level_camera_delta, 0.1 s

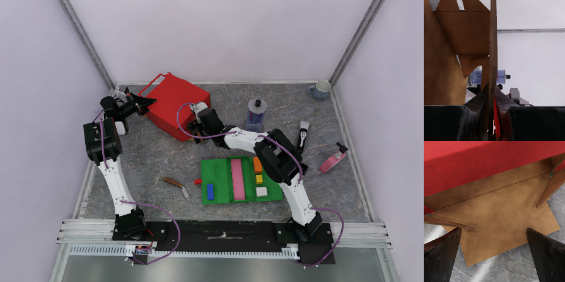R -72 925 589, -42 60 69, 83 -5 55, 85. L -293 845 699, 75 1 66, 2 -100 -1, 2. Camera 970, -3 87 50, 100 4 0

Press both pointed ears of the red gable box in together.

R503496514501505502501 L502500497500502500498
